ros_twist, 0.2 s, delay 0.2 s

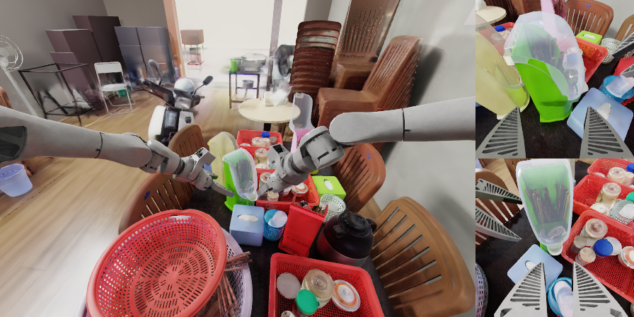R 577 -80 217, 43 25 -87, 51 -86 0, 52. L 643 89 179, 40 -56 -73, -81 -59 1, 119. Base. Camera 53 25 746, 81 1 -58, 1 -100 1

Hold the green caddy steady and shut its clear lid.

right_twist: {linear: {x: -0.003, y: -0.003, z: 0.011}, angular: {x: -0.01, y: -0.02, z: 0.00}}
right_gripper: {position: 0.060}
left_twist: {linear: {x: -0.005, y: 0.005, z: 0.039}, angular: {x: 0.01, y: -0.01, z: -0.01}}
left_gripper: {position: 0.120}
cmd_vel: {linear: {x: 0.000, y: 0.000}, angular: {z: 0.00}}
